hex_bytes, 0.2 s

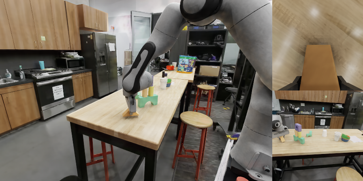R -29 367 756, 1 100 1, -20 0 98, 30. Camera 405, 0 29 96, 100 -2 0

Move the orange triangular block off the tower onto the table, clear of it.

804808804800800800A16
